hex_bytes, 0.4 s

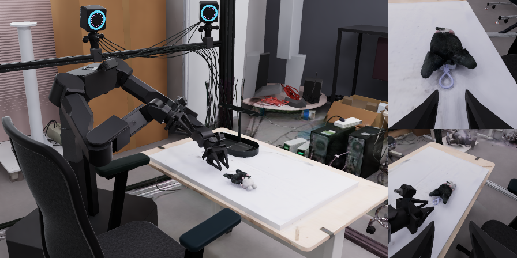R -14 579 1560, 83 51 -22, -26 0 -97, 45. L 125 759 1612, 45 53 -72, -84 -1 -54, 35. Camera 797, 0 34 94, 100 0 0

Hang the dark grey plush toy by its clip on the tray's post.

8008008008008008008977FC81B80C800800800A82
